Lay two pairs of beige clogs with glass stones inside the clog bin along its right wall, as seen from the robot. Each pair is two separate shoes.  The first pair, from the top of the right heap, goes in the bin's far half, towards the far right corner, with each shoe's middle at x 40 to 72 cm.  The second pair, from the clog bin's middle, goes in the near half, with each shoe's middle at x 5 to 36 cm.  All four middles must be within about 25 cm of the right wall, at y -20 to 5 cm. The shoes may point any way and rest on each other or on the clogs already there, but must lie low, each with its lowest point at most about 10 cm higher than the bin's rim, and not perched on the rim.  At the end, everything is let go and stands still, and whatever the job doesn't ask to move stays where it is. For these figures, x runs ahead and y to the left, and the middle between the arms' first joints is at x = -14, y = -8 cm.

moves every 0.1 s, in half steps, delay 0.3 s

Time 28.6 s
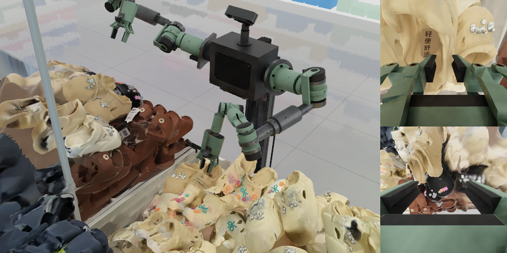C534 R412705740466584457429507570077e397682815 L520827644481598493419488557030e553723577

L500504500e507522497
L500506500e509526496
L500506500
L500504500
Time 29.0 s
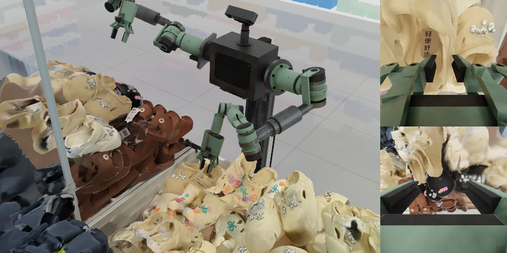C534 R412705740466584457429507570077e397682815 L520827644480598493419488557030e553724577

L500506500
L500506500
hold
hold
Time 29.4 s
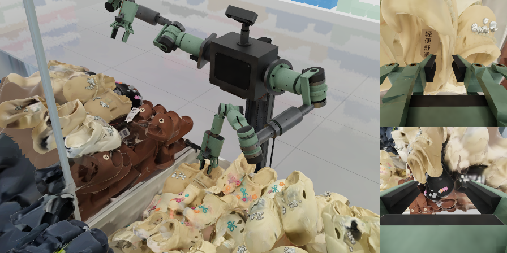C534 R412705740466584457429507570077e397682815 L520828644481598493419488557030e554727577

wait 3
L500500500500500500527
L500500500500500500527
L500500500500500500525
L500500500500500500508
hold
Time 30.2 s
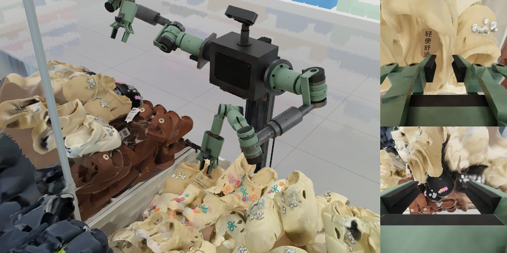C534 R412705740466584457429507570077e397682815 L519829644480598493419488557039e554728577

hold
hold
L500466500
L500434500
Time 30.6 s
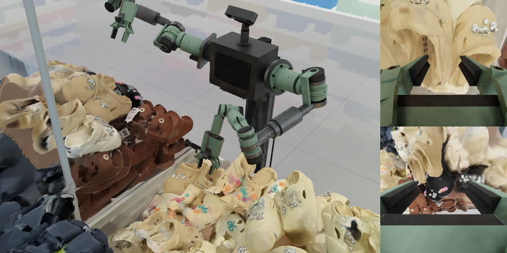C534 R412705740466584457429507570077e397682815 L519829644480598493419488557055e554727577

L495420489
L495416480
L493410472
L492406466e523446469
L490406461e528450466
